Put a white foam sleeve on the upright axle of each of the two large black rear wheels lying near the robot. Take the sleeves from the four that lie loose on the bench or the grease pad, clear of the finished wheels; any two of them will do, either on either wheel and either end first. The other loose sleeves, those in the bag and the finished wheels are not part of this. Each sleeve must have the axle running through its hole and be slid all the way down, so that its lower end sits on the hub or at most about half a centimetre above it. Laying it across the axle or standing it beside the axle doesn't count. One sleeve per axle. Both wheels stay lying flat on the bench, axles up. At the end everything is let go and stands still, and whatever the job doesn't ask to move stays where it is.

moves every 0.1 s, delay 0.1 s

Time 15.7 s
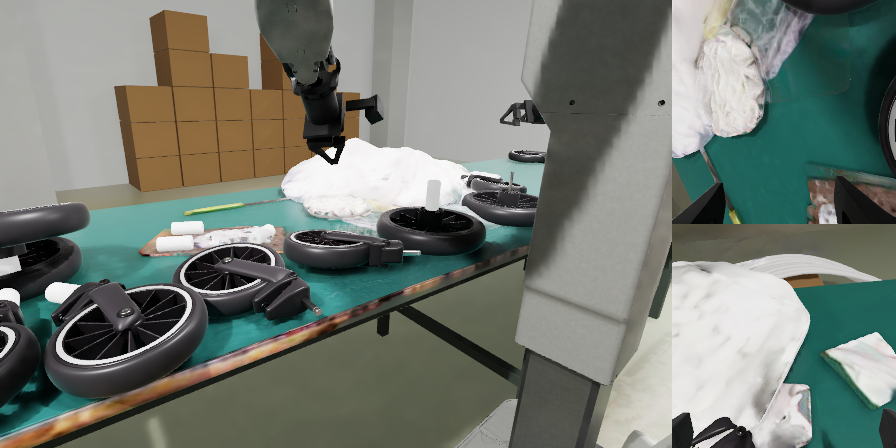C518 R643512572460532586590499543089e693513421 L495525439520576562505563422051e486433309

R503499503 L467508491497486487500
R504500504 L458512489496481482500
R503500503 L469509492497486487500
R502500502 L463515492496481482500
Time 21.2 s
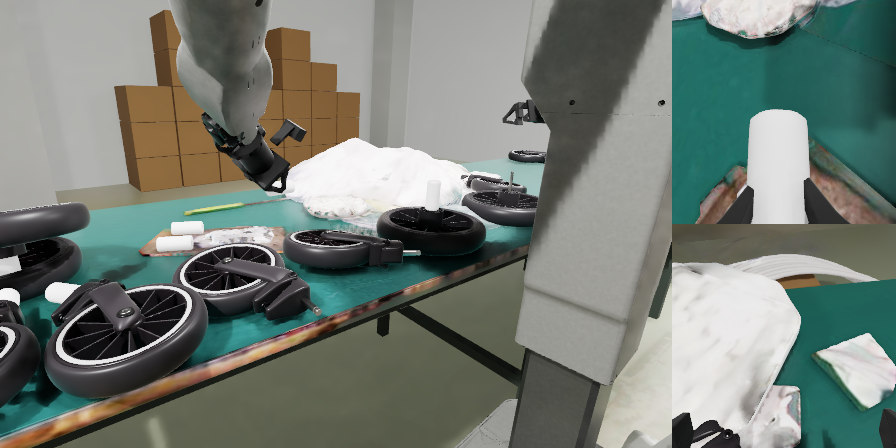C518 R645512573459532586590499543089e694513423 L470543447523566571571538441021e484449320

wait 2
L505495502501501500500
L510489504501501501500
L525479512503508507500
L540470519505515512500
L551469528510524521500
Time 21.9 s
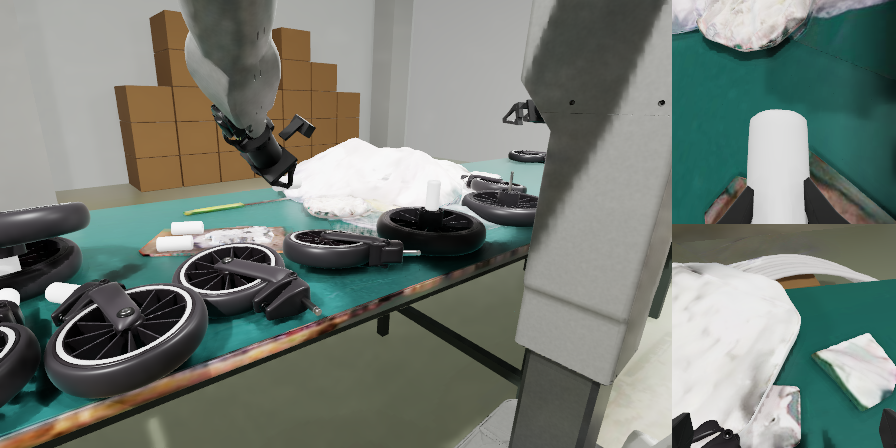C518 R645512573459532586590499543089e694513423 L479538450525567570561545435021e483448319

L557472532513531527500
L559479532513533528500
L543488524509522516500
L546488525509522516500
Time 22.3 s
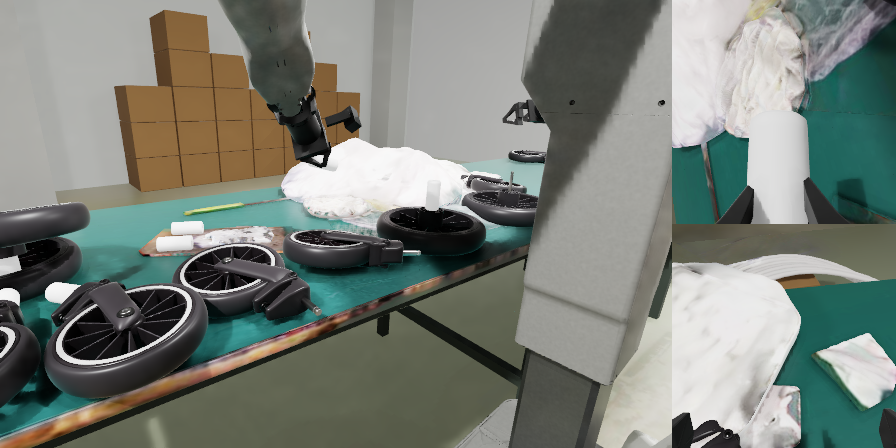C518 R645512573459532586590499543089e694513423 L498530460528566570513569429021e483450322

L529493516506515512500
L540491523509521517500
L554491529511528523500
L545492525509521517500
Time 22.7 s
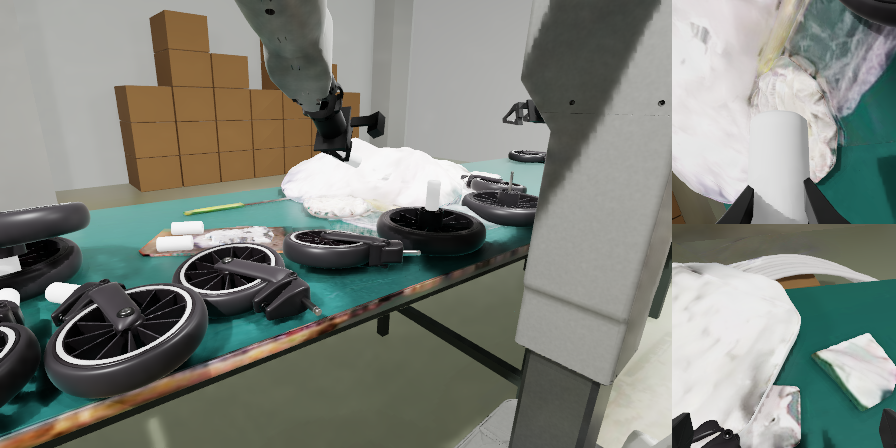C518 R645512573459532586590499543089e694513423 L510529467529568568472574439021e482455328

L553490527509522515500
L557494528511529524500
L564496533513534530500
L575490538514535527500
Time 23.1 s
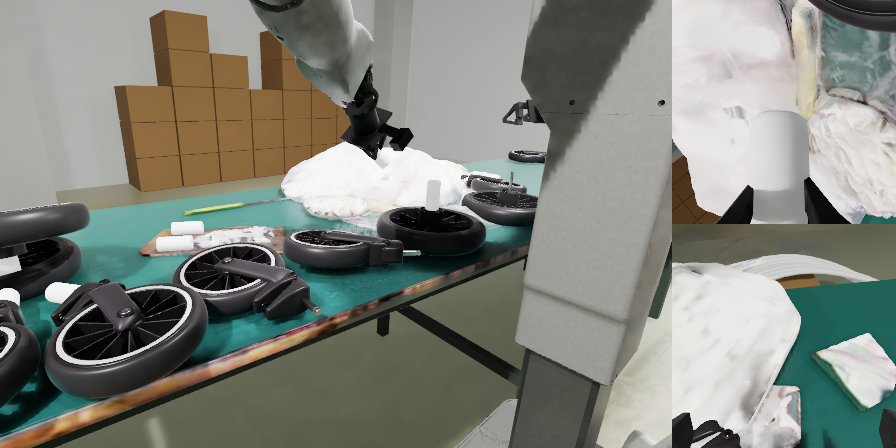C518 R645512573459532586590499543089e694513423 L531528477532569565431564466021e482464340

L549491525509522516500
L544493523509522517500
L545498522510527524500
L537497520508520518500
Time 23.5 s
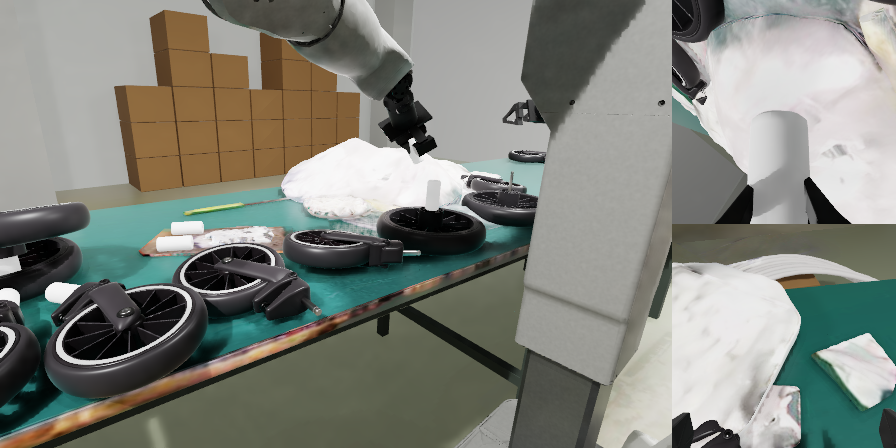C518 R645512573459532586590499543089e694513423 L549528485532572561408539503022e482471356

L549492524510522517500
L553496524513530526500
L565499526511530526500
L578493532510525519500e519512580
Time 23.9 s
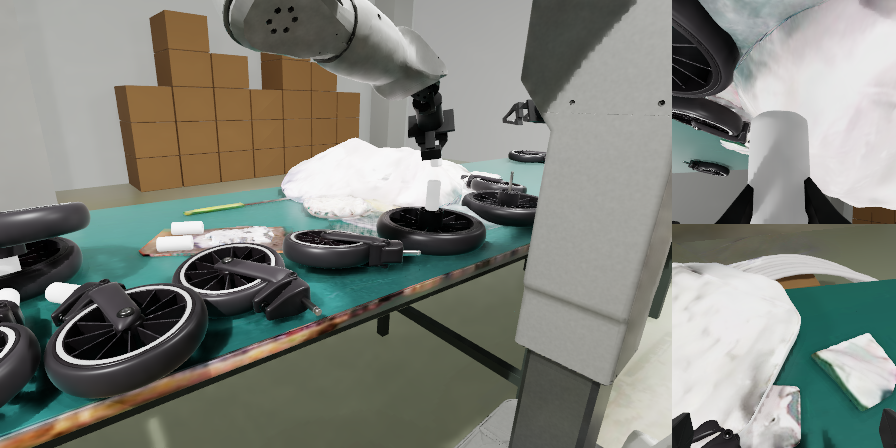C518 R645512573459532586590499543089e694513423 L568529492532575558408512537022e484476374

L583494529507515512500e531522574
L587497526505508507500e543530569
L588499518502505503500e548533559
L590500511501504501500e551534553
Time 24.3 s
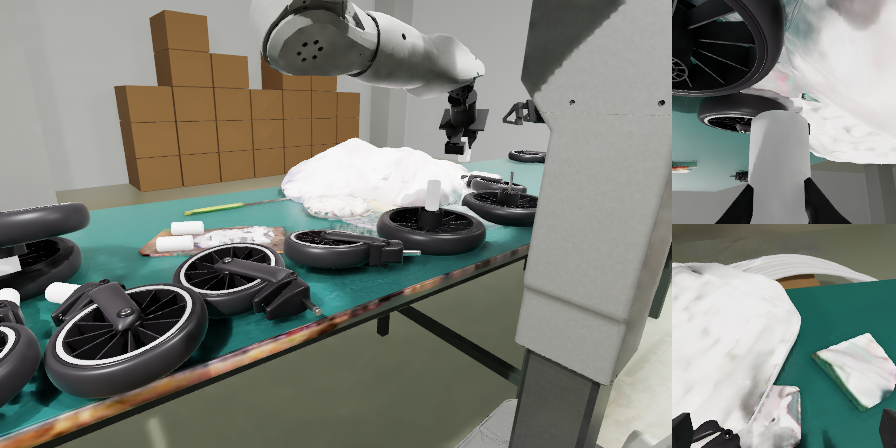C518 R645512573459532586590499543089e694513423 L589527501531574560412499547022e493482394

L573498506e542526541
L555497503e532518530
L535499500
L516503500
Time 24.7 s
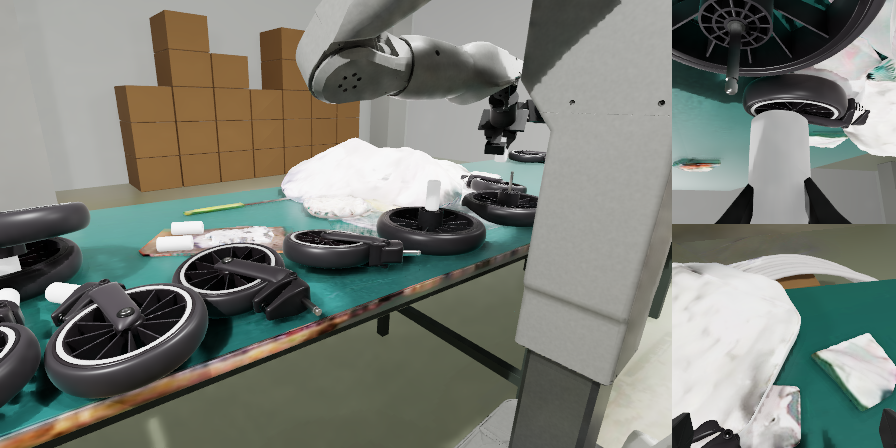C518 R645512573459532586590499543089e694513423 L611526502534573559413500550022e503489405

L505507501
L506505501
L506502499
L505499501
